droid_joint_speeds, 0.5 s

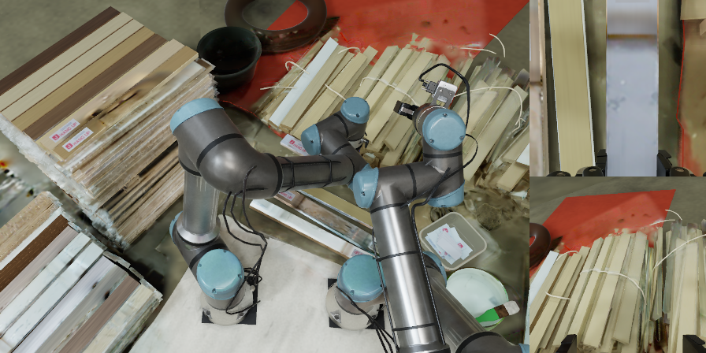R joints -78 -41 -123 -62 75 -152, 344 -317 446, 70 -12 -70, -32 -94 -15, 88. L joints 34 -79 114 -126 -90 69, 398 -162 98, 2 -1 -100, 83 -56 2, 42. Camera -472 22 1418, 54 4 -84, 4 -100 -2

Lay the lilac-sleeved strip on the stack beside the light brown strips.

[0.00, 0.00, 0.00, 0.00, 0.00, 0.00, 0.00, 0.14, -0.51, -0.27, 0.56, 0.09, 0.43, 0.97]
